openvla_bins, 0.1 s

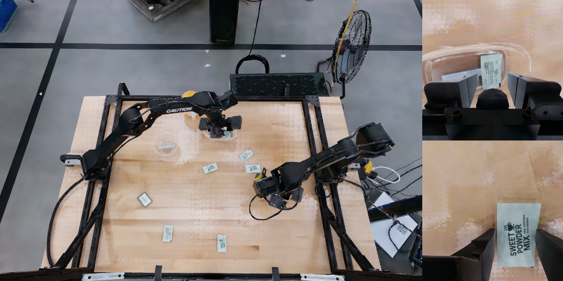R 248 203 1015, -1 40 92, -94 -31 13, 33. L 63 -40 1106, 37 44 82, 92 -1 -40, 40. Camera 1020, 0 -41 -91

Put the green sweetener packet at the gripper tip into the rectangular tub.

128 128 128 128 128 128 87 127 126 124 128 128 128 125
